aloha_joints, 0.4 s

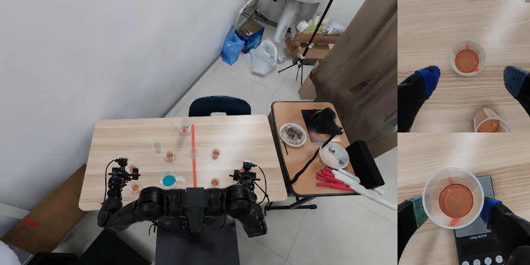R joints -20 27 3 89 30 -7 -29, 252 -287 70, 63 -12 -77, -17 -98 2, 49. L joints 18 -55 0 76 -51 -14 21, 270 361 105, 64 -5 -77, -7 -100 0, 70. Camera -171 5 1276, 50 -3 -87, -3 -100 2
[0.321, -0.964, -0.006, 1.332, -0.892, -0.250, 0.374, 0.75, -0.354, 0.470, 0.046, 1.559, 0.522, -0.128, -0.502, 0.53]

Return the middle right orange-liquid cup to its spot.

[0.321, -0.964, -0.006, 1.332, -0.892, -0.250, 0.374, 0.75, -0.274, 0.352, -0.099, 1.622, 0.394, -0.280, -0.564, 0.50]
